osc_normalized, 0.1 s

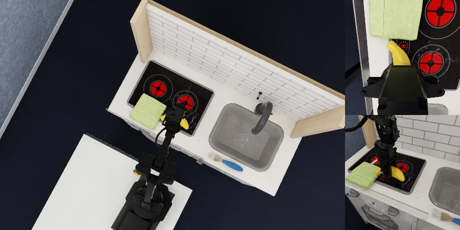R 305 66 60, 0 1 -100, 99 10 0, 31. Camera 147 0 1445, 11 6 -99, 50 -86 1

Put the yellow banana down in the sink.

[0.007, -0.041, -0.002, 0.003, 0.003, -0.018, 0.80]
